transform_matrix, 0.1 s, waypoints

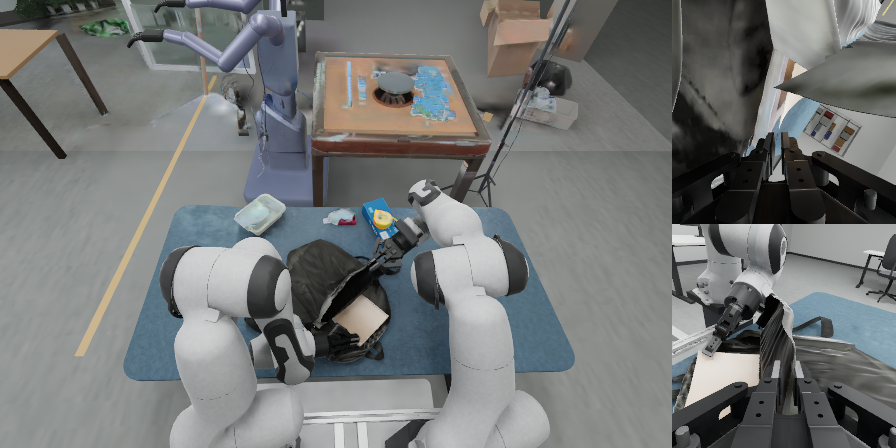R 493 -62 179, -53 78 -35, 80 59 11, 9. L 281 -3 67, 29 -88 -38, 57 -16 80, 7. Camera -98 78 1133, 62 -1 -78, 2 -100 3
right matrix: -0.286 0.801 -0.526 0.493 0.222 0.590 0.777 -0.062 0.932 0.105 -0.346 0.179; gripper: 0.009
left matrix: 0.767 0.572 0.291 0.281 0.450 -0.157 -0.879 -0.003 -0.458 0.805 -0.378 0.067; gripper: 0.007

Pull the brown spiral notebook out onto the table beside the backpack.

right matrix: -0.281 0.808 -0.518 0.493 0.230 0.580 0.781 -0.062 0.932 0.101 -0.349 0.179; gripper: 0.000
left matrix: 0.753 0.578 0.314 0.273 0.480 -0.156 -0.863 0.000 -0.450 0.801 -0.395 0.066; gripper: 0.000
